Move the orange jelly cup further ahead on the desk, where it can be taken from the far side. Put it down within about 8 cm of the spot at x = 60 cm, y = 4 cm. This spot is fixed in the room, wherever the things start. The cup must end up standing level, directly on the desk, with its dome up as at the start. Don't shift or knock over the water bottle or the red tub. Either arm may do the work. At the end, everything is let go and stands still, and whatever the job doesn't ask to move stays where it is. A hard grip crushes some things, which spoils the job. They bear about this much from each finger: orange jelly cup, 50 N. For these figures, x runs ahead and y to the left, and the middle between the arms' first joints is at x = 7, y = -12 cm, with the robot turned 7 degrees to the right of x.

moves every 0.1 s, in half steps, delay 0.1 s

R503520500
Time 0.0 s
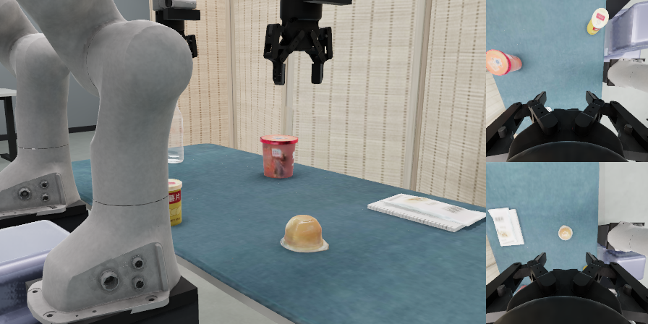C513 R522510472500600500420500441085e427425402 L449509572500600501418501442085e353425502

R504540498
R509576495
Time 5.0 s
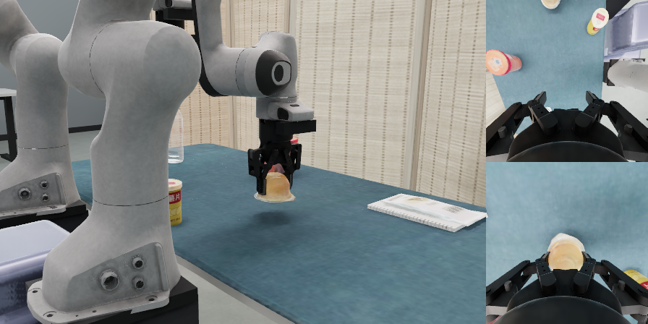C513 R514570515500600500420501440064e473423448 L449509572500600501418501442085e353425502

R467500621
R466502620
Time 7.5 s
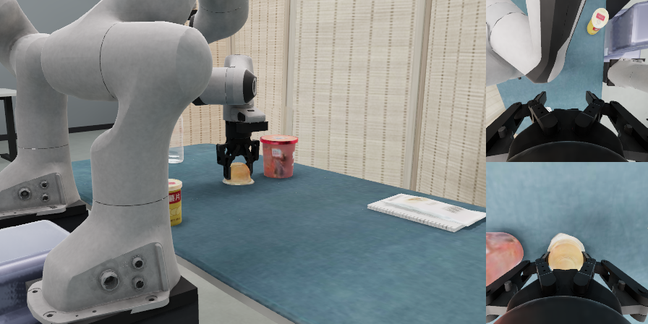C513 R494582584500600500420500441071e478454487 L449509572500600501418501442085e353425502

R499500502502500501514
R500480500500500500505
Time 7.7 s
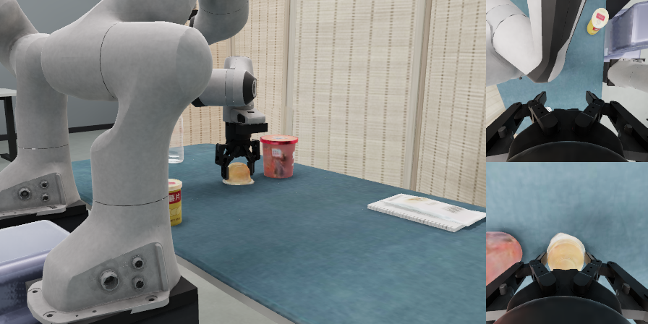C513 R494582585500600500419500441085e478454487 L449509572500600501418501442085e353425502

R500466497
R497442497
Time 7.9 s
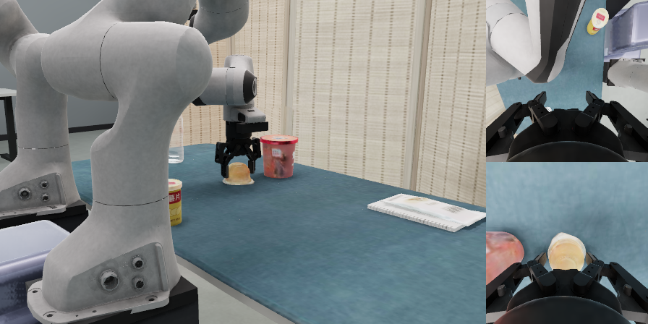C513 R494579585501600500420501441085e477453486 L449509572500600501418501442085e353425502

R495428496
R502420488
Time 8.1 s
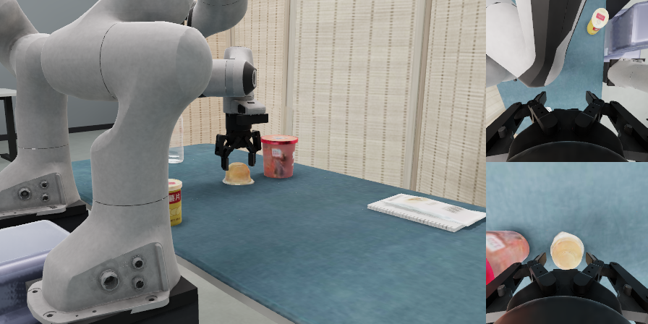C513 R494572585501600500419501441085e477449484 L449509572500600501418501442085e353425502

R508420484
R515440479
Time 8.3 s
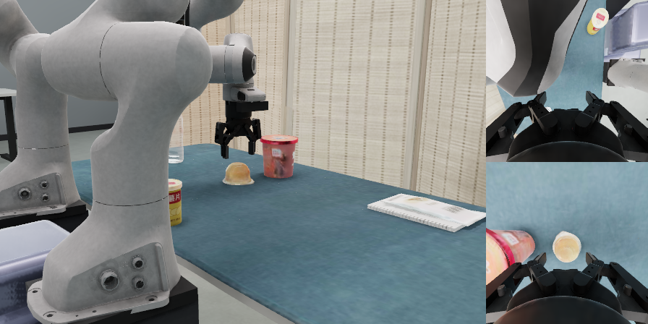C513 R495564584501600500419501441085e476445480 L449509572500600501418501442085e353425502

R514458480
R506484487
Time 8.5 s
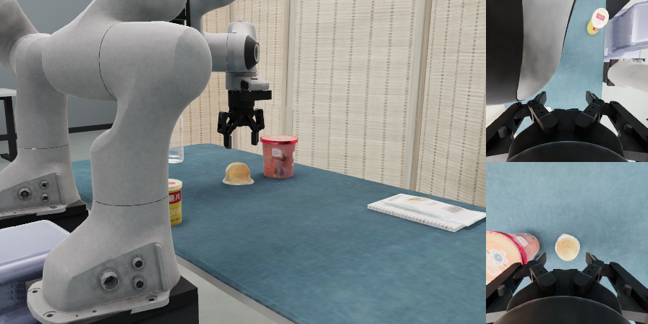C513 R497559582501600500419501441085e476442478 L449509572500600501418501442085e353425502

R499496494
R496502499
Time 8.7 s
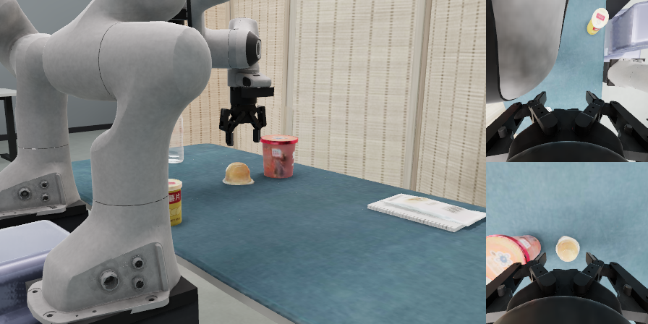C513 R497558581501600500419501441085e476442477 L449509572500600501418501442085e353425502

hold
hold
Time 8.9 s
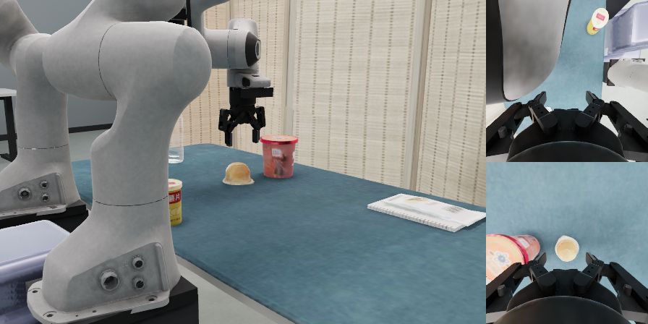C513 R497558581500600500419500441085e476442477 L449509572500600501418501442085e353425502

hold
hold
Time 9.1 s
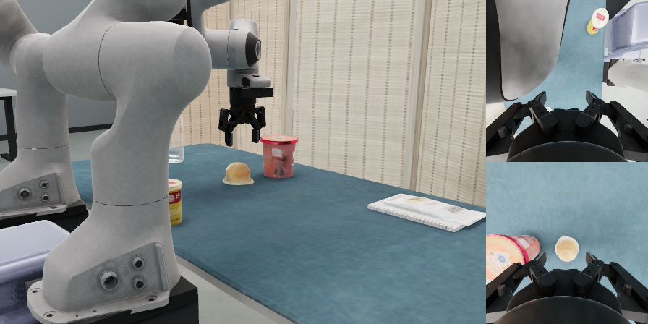C513 R497558581500600500420500441085e476442477 L449509572500600501418501442085e353425502

hold
hold
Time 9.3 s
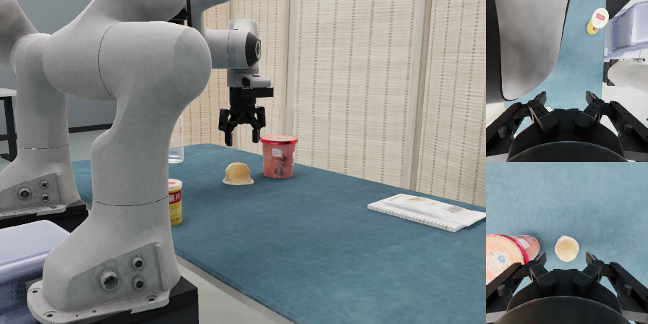C513 R497558581500600500420500441085e476442477 L449509572500600501418501442085e353425502

hold
hold
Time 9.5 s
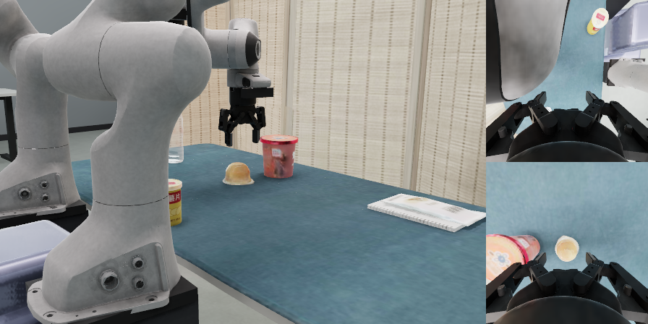C513 R497558581500600500420500441085e476442477 L449509572500600501418501442085e353425502

hold
hold
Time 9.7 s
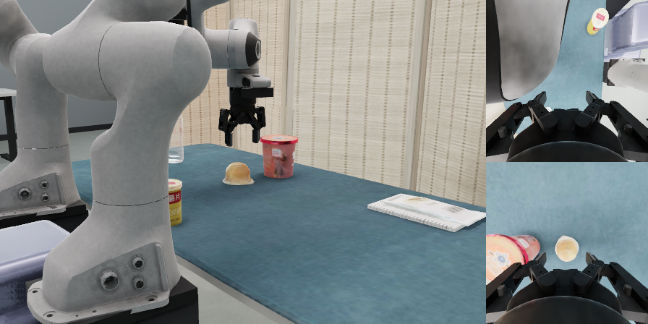C513 R497558581500600500420500441085e476442477 L449509572500600501418501442085e353425502

hold
hold
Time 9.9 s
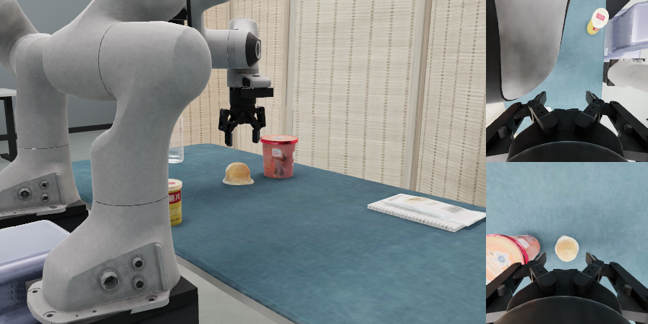C513 R497558581500600500420500441085e476442477 L449509572500600501418501442085e353425502

hold
hold
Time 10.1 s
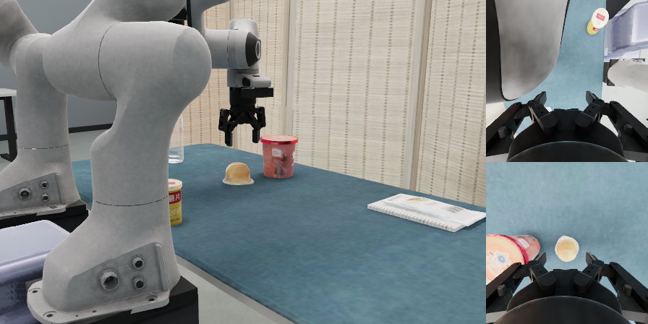C513 R497558581500600500420500441085e476442477 L449509572500600501418501442085e353425502

done
